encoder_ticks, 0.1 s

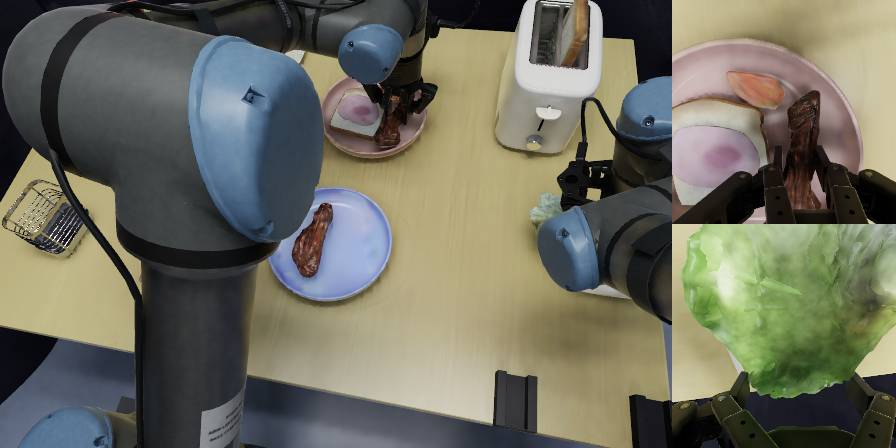R joints -61 -98 -128 -56 77 -51, 429 -320 51, -4 -29 -95, 98 -17 1, 84. L joints -101 -129 -83 -58 90 -1, 659 67 33, -1 0 -100, -18 -98 0, 31. Camera 64 0 750, 43 17 -89, 19 -98 -9
1351,936,596,1415,2919,1473,84,896,576,1104,1387,3076,2034,31

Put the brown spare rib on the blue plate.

1351,936,596,1415,2919,1473,76,897,602,1120,1348,3076,2034,11
